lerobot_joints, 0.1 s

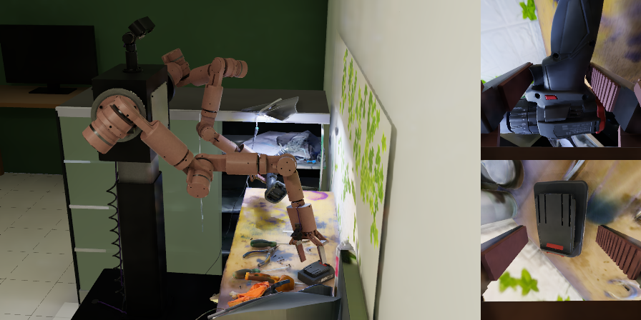R joints -45 105 121 -54 -34 74 133, 585 -289 52, 29 -20 -94, -70 63 -35, 80. L joints -26 112 60 -112 -67 65 -68, 429 229 130, 74 29 -61, -66 11 -74, 62. Camera 508 -1776 931, -10 93 -34, 99 10 0
{"right_j1.pos": -44.7, "right_j2.pos": 105.0, "right_j3.pos": 120.7, "right_j4.pos": -54.1, "right_j5.pos": -33.8, "right_j6.pos": 74.3, "right_j7.pos": 132.7, "right_grip.pos": 98, "left_j1.pos": -25.8, "left_j2.pos": 112.0, "left_j3.pos": 59.5, "left_j4.pos": -111.8, "left_j5.pos": -67.4, "left_j6.pos": 64.7, "left_j7.pos": -68.0, "left_grip.pos": 77}

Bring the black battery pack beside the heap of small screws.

{"right_j1.pos": -43.7, "right_j2.pos": 103.2, "right_j3.pos": 121.1, "right_j4.pos": -47.5, "right_j5.pos": -33.8, "right_j6.pos": 70.1, "right_j7.pos": 134.7, "right_grip.pos": 100, "left_j1.pos": -25.8, "left_j2.pos": 112.0, "left_j3.pos": 59.5, "left_j4.pos": -111.8, "left_j5.pos": -67.4, "left_j6.pos": 64.7, "left_j7.pos": -68.0, "left_grip.pos": 49}
